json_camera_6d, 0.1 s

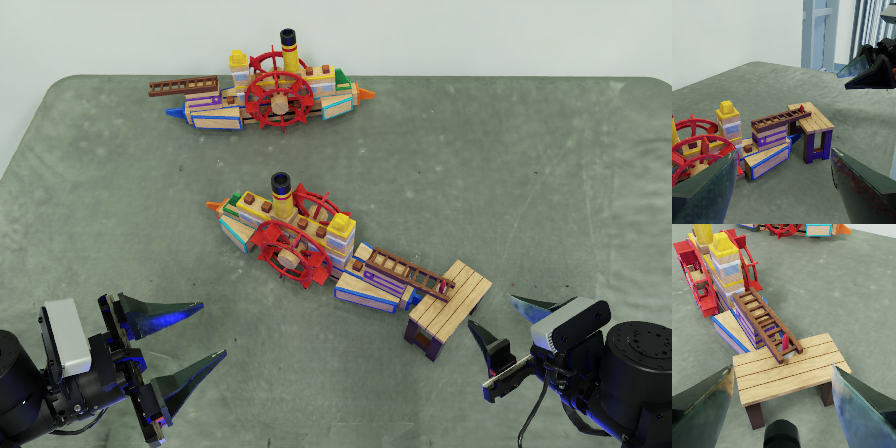R 190 109 589, -45 -37 81, 87 -40 30, 59. L -138 114 518, 85 -32 41, 51 70 -50, 59. Camera 715, 0 -57 -82
{"right": {"position": [0.190, 0.109, 0.589], "rotation": [-0.216, -0.839, -0.499, 0.866, -0.401, 0.299], "gripper": 0.059}, "left": {"position": [-0.138, 0.114, 0.518], "rotation": [0.127, -0.633, -0.764, 0.507, 0.703, -0.498], "gripper": 0.059}}

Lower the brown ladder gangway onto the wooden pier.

{"right": {"position": [0.191, 0.105, 0.586], "rotation": [-0.216, -0.826, -0.520, 0.866, -0.408, 0.289], "gripper": 0.060}, "left": {"position": [-0.138, 0.114, 0.518], "rotation": [0.127, -0.633, -0.763, 0.507, 0.703, -0.499], "gripper": 0.060}}
